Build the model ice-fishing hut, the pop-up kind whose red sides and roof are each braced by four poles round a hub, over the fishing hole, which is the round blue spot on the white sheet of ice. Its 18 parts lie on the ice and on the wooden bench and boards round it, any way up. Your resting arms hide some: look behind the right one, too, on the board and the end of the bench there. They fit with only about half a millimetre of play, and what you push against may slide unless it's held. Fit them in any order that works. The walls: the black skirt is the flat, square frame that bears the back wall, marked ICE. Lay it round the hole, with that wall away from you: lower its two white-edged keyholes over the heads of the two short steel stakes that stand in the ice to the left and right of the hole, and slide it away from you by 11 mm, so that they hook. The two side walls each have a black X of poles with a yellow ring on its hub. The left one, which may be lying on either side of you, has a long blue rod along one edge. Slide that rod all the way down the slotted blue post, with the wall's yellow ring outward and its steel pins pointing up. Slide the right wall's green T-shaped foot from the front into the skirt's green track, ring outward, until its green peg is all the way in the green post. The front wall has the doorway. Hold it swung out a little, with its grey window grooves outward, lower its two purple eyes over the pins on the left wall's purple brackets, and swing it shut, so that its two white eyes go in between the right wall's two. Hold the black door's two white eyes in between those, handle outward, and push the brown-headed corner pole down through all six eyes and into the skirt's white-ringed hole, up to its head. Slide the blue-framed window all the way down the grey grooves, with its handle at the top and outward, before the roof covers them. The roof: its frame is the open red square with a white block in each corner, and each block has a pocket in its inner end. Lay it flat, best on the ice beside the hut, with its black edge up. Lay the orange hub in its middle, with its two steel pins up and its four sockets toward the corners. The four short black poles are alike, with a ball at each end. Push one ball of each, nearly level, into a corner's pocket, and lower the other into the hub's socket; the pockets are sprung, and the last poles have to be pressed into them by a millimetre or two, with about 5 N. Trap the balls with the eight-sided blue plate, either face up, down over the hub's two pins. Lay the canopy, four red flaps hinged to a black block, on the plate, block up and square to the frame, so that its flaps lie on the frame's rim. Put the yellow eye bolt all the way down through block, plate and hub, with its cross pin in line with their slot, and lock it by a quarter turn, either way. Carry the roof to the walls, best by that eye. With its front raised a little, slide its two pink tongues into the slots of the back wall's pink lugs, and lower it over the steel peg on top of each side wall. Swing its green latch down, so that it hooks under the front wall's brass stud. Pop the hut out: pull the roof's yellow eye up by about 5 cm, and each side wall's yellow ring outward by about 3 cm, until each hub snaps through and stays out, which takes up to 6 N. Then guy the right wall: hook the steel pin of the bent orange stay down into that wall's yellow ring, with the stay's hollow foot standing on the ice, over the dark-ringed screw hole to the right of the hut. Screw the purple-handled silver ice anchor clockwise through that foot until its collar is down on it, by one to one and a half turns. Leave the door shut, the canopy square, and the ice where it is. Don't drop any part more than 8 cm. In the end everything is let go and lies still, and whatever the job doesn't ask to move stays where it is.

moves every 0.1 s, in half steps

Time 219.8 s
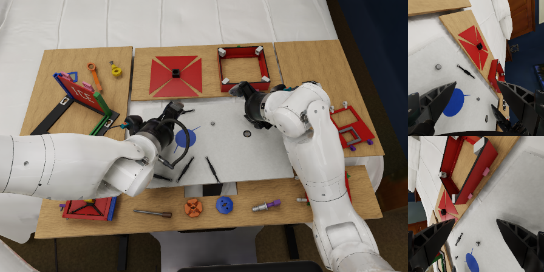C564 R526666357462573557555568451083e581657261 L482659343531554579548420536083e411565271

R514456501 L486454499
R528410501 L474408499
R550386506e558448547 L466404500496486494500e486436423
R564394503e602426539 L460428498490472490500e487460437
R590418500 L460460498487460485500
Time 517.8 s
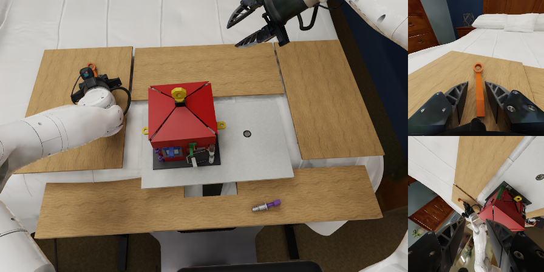C564 R517608366429570508540550423040e589565289 L412671386461546580590500544033e410592278

L498504510
L500502504500500500467
L502500502500500500467
L504500500500500498480
L502498500500500498490
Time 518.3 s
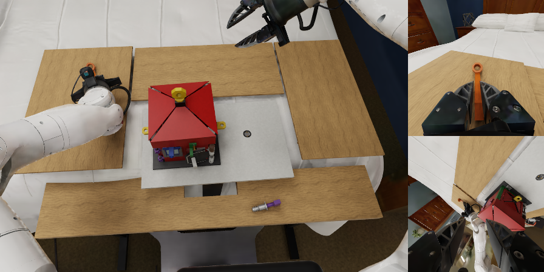C564 R517608366429570508540550423040e589565289 L412671387461546580590500544012e411593279

L502498500500500500490
L504500500500500500490
L504500502
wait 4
R482518503 L502470500
R464536504 L502442500
R472534499 L522416507498510504490
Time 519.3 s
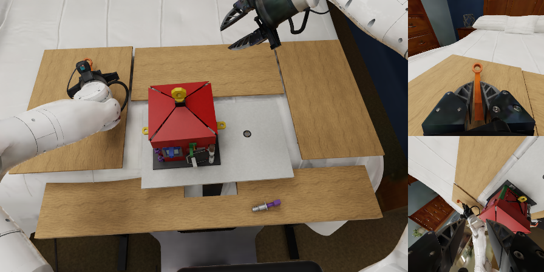C564 R513611366428569508540551424040e588566290 L412664387461546580590500543012e410589277

R492518498 L545410512496520510490
R502504502 L567408515495530516490
R502504502 L579416514493538520490
R502504502 L590422504491542520490
R502504502 L592424498491542522490e495462482
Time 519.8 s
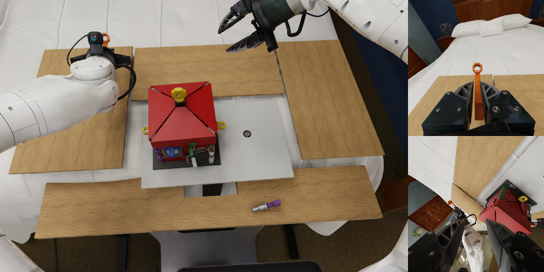C564 R512612366429570508540550424040e587566290 L431642390480547586598517513012e409576273

R502504502 L597430489491544522490e497466482
R502504502 L601430485491544522490
L601434477491546522490
L601440471491546524490
L600448465491544524490
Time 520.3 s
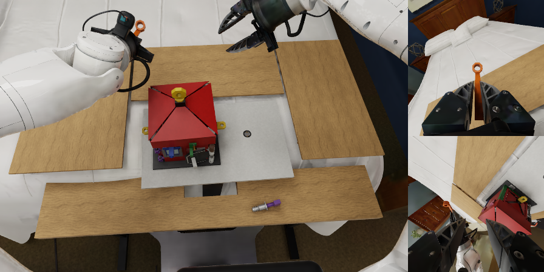C564 R512612367429570508540550424040e587566290 L457626385505554584589536472012e410566270

L602450459491546524490
L600456451491546524490
L599460447493544522490
L599468441493544522490
L597474435491542522490
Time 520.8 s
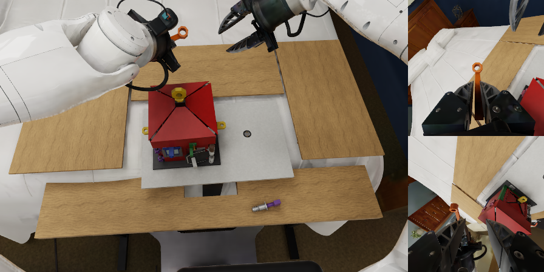C564 R512612367429570508540550424040e587566290 L483617371526564572561547437012e415556267

L594482426491540522490
L590488422493540520490e520476497
L550496452497524512490e508492500
L515498487500506504490
hold
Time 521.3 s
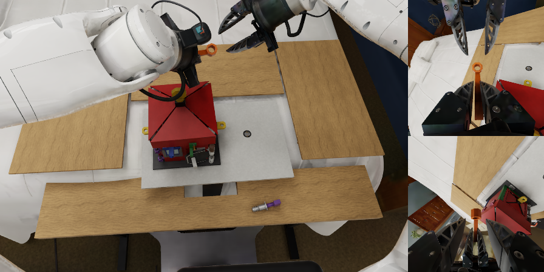C564 R512612367429570508540550424040e587566290 L497615359533570563541550424012e419551267

hold
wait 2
R488514501
R478524503
R480522499
R484518497
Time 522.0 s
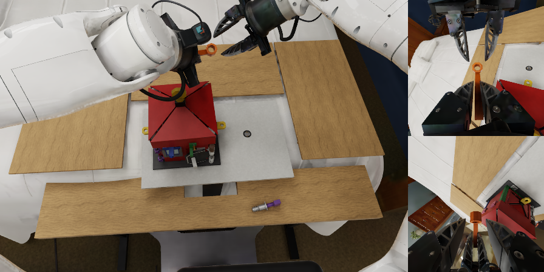C564 R509616367429570508540550423040e586567292 L497615359532570563541550424012e419551267

R484516499
R484518499
R488514499
R492508500
R492506500
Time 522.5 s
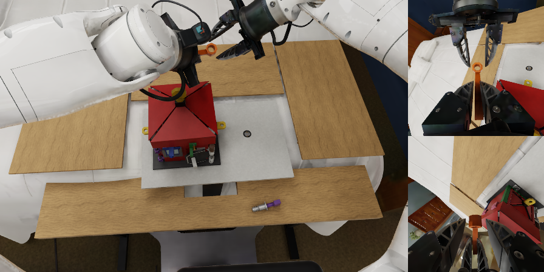C564 R507619367429570508540550423040e584568292 L497615359532570563541550424012e419551267

R490508500
R490510500
R490510500
R492506500
R496502500500498500460
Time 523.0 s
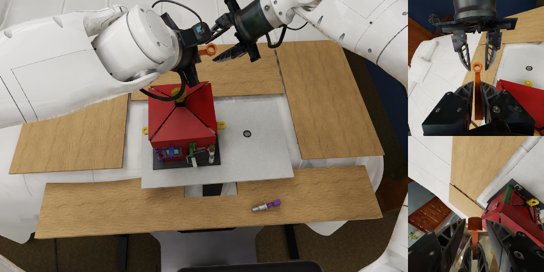C564 R505621367429570508541550424033e583569293 L497615359533570563541550424012e419551267

R500500500500498500460
R500500500500500500475
R500500498500500500476
R500500498500500500475
hold
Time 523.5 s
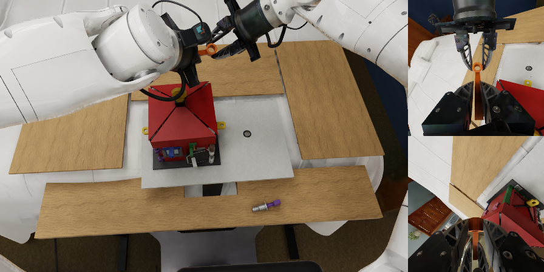C564 R505621368429570508541550424026e583569293 L497615359532570563541550424012e419551267

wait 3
L500500500500500500515
L500500500500500500515
L500500500500500500512
hold
hold
